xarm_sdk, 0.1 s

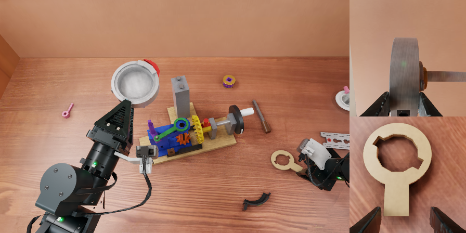R 288 -331 30, 29 34 -89, 78 -63 1, 46. L 301 145 343, 93 -34 15, 19 8 -98, 26. Camera 54 8 754, 49 8 -87, 5 -100 -6
right.set_servo_cartesian([287.8, -330.8, 30.1, 179.3, -26.6, 51.5])
right.set_gripper_position(419)
left.set_servo_cartesian([301.0, 145.0, 342.6, -81.3, 8.1, -108.7])
left.set_gripper_position(238)

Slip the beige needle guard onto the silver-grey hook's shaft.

right.set_servo_cartesian([278.2, -324.3, 21.7, 180.8, -25.6, 51.4])
right.set_gripper_position(420)
left.set_gripper_position(0)
